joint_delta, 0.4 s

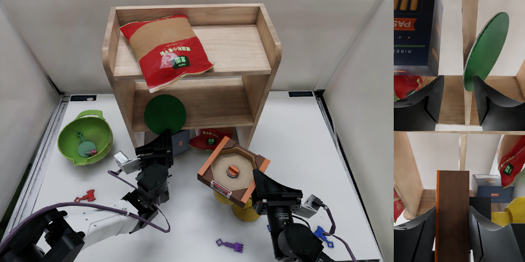R joints 47 41 15 26 45 90, 265 -161 231, 100 2 -1, -1 -1 -100, 40. L joints -42 96 41 50 -50 -92, 407 92 197, 99 16 -5, 6 -3 100, 41. Camera 0 11 831, 56 -2 -83, -1 -100 2

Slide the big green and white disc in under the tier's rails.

R500500500500500500460 L500490504522500511499
